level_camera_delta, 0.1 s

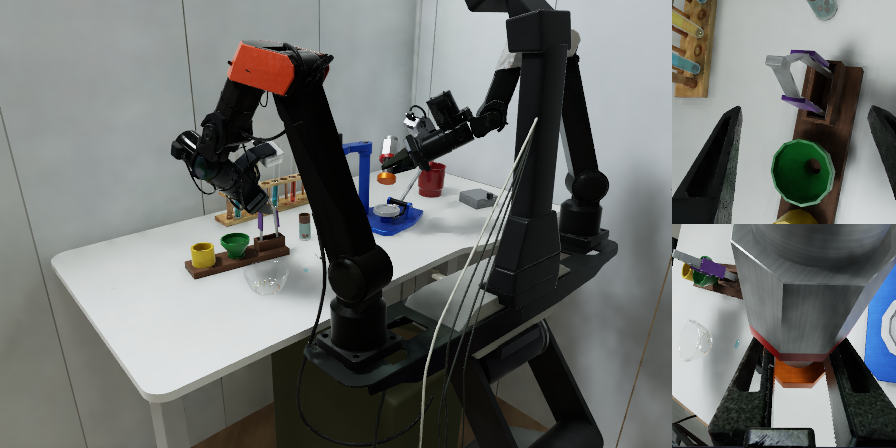R 124 335 1134, -86 50 12, 44 61 66, 23. L -159 356 978, 31 59 75, 65 44 -62, 67. Camera 501, 0 39 92, 100 0 0

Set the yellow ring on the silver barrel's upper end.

R501515506509505494489 L472514491489492496501
